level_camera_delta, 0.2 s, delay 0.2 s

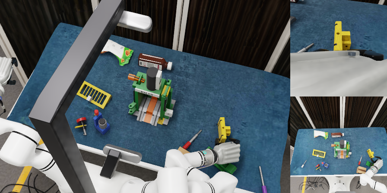R 327 1435 617, 1 50 87, 100 -1 -1, 34, tips -14 73 141, -26 125 140, -27 81 80, -45 84 77, -63 89 72. L -506 1230 811, 24 88 40, 8 -43 90, 52, tips 12 67 143, 25 135 142, 30 85 81, 49 88 78, 67 93 74. Camera 1502, 0 87 50, 100 0 0

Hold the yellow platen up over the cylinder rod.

R499507514500500500499t500500500m500500500l500500500 L500500500500500500505t500500500i500499500r500500500
